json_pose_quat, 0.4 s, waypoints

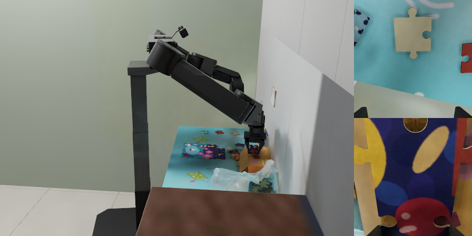R 545 -138 88, 1 2 -100, 96 -27 0, 44. L 562 320 124, 0 -1 -100, -99 -11 0, 59. Base. Camera 56 -1615 811, 7 94 -34, 100 -8 0
{"right": {"position": [0.545, -0.138, 0.088], "rotation": [0.006, -0.797, -0.603, -0.008], "gripper": 0.044}, "left": {"position": [0.562, 0.320, 0.124], "rotation": [0.004, 0.744, -0.668, 0.001], "gripper": 0.059}, "base": [0.000, 0.000, 0.000]}

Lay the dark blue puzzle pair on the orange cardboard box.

{"right": {"position": [0.544, -0.140, 0.085], "rotation": [0.002, -0.796, -0.605, -0.007], "gripper": 0.060}, "left": {"gripper": 0.060}}
